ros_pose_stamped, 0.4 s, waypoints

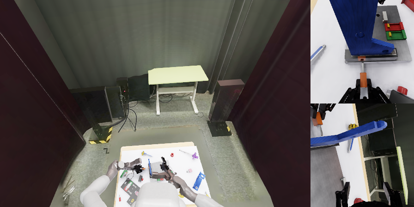R 455 -55 125, 83 30 -46, 52 -16 84, 70. L 437 125 34, 9 -71 -70, -99 -12 0, 13. Camera -55 -9 1386, 71 -2 -71, -6 -100 -3
right_pose: {position: {x: 0.4552, y: -0.0549, z: 0.1251}, orientation: {x: 0.602, y: 0.607, z: 0.469, w: 0.221}}
right_gripper: {position: 0.0702}
left_pose: {position: {x: 0.4368, y: 0.1249, z: 0.0340}, orientation: {x: 0.690, y: -0.613, z: 0.288, w: 0.255}}
left_gripper: {position: 0.0134}

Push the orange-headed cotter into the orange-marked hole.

right_pose: {position: {x: 0.4553, y: -0.0551, z: 0.1250}, orientation: {x: 0.602, y: 0.608, z: 0.469, w: 0.221}}
left_pose: {position: {x: 0.4395, y: 0.1163, z: 0.0337}, orientation: {x: 0.692, y: -0.613, z: 0.285, w: 0.253}}
left_gripper: {position: 0.0000}
